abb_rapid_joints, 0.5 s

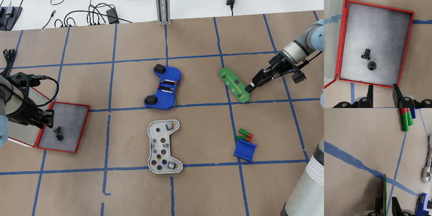R joints 68 -44 78 -78 -58 116, 596 -326 35, -37 72 -59, -27 52 81, 20. L joints -68 -87 -123 -60 90 21, 441 404 152, 0 0 -100, 1 -100 0, 30. Camera 171 -12 823, 42 4 -91, -3 -100 -6
T_ROB_R: MoveAbsJ [67.7,-44.4,78.3,-78.0,-58.4,115.6], vmax, fine, tool0;
T_ROB_R: g_MoveTo 19.6;
T_ROB_L: MoveAbsJ [-68.4,-87.4,-122.5,-60.5,89.8,20.7], vmax, fine, tool0;
T_ROB_L: g_MoveTo 29.6;

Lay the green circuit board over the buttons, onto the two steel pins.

T_ROB_R: MoveAbsJ [68.1,-44.8,79.4,-79.1,-58.1,115.9], vmax, fine, tool0;
T_ROB_R: g_MoveTo 19.4;
